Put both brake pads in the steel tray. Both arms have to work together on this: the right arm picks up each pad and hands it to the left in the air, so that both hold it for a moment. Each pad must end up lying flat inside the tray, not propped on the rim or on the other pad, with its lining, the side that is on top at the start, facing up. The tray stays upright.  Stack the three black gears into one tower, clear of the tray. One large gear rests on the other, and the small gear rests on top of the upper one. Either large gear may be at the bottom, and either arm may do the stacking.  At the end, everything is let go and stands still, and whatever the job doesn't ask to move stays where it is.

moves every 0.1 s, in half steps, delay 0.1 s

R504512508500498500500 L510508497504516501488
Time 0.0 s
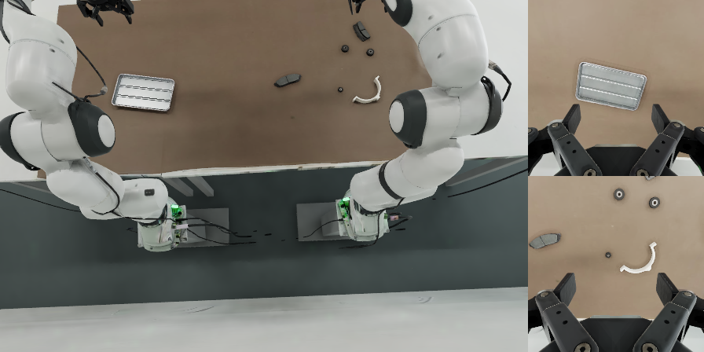C576 R580715435499600493600502504088e592656322 L377719429498600499599502510088e389656310

R508524516500496500500 L518516496510530500488
R517546531503492500500 L528524494513544500489
R524562544503488500500 L535528484516548499500
R532578550503486500500 L540524475515550497500
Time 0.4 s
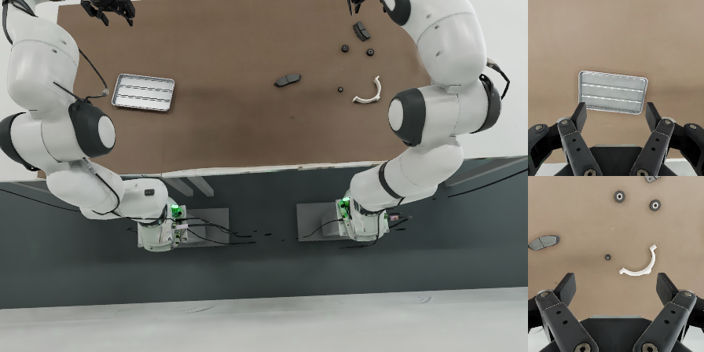C576 R581719438499600493600502506088e592657324 L379722431497600504600503493076e389656308

R538584552503484500500 L540520471516550495500
R532564540503488500500 L533512470515538494500
R532562537503488500500 L532512472513538493500
R531560539503488500500 L534514473515540491500
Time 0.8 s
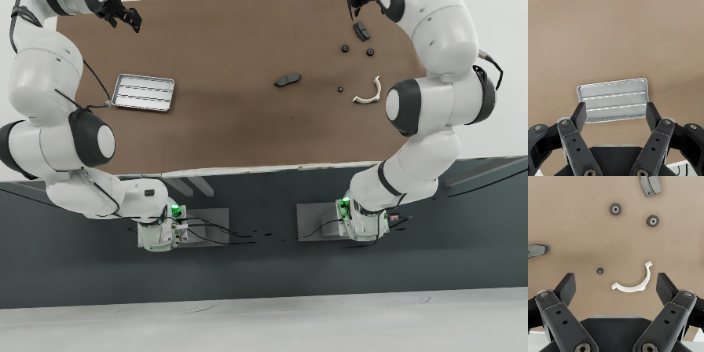C576 R584730446499600493599502512088e591659330 L383726430500599510596503472076e390655303

R527546531503490500500 L528512476511532493500
R529554535503488500500 L530514478512534491500
R531562542503486500500 L533514477515538491500
R527550534503488500500 L528510481512532491500
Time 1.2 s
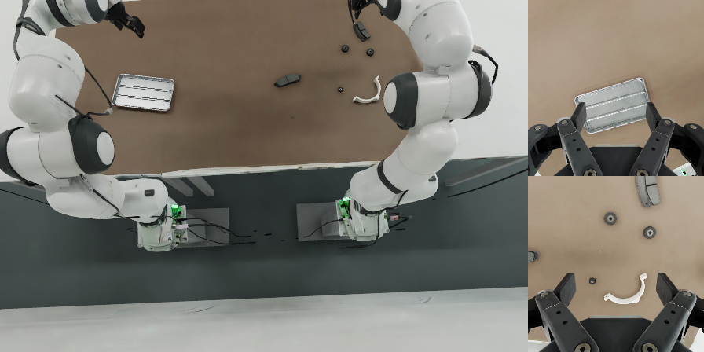C576 R587738451499600494598502518088e592661335 L387729429505599514589502455076e391654300

R531558539503488500500 L528512476512536491500
R531562545503488500500 L533512477513540490500
R526548538503490500500 L528508481513532490500
R528554542503488500500 L529510479511534489500
